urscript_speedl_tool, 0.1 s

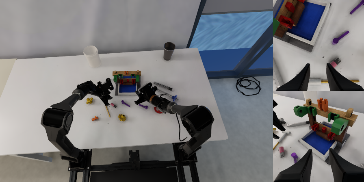R -4 854 480, -58 46 67, 76 4 64, 32. L -197 896 471, 36 90 25, 38 10 -92, 32. Camera 979, -2 87 49, 100 3 0

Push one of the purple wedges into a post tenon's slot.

speedl(in_tool([-0.005, 0.017, -0.008, -0.05, 0.03, -0.03]), a=5) # right
rq_move(176) # right
speedl(in_tool([0.041, 0.028, 0.082, -0.13, 0.12, 0.11]), a=5) # left
rq_move(175) # left
